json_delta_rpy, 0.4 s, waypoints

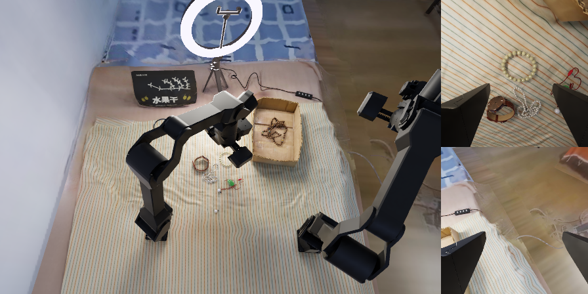R 271 -387 301, 63 -36 -69, -47 -88 3, 86. L 257 39 74, 0 -1 -100, -76 -65 1, 71. Camera -138 40 831, 47 2 -88, 7 -100 2

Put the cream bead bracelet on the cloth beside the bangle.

{"right": {"position": {"x": -0.1, "y": 0.0, "z": 0.0}, "rotation": {"roll": 0.0, "pitch": -0.1, "yaw": -0.1}}, "left": {"position": {"x": 5.6, "y": -7.0, "z": -59.7}, "rotation": {"roll": 0.0, "pitch": 0.0, "yaw": -0.5}, "grip": 0.84}}
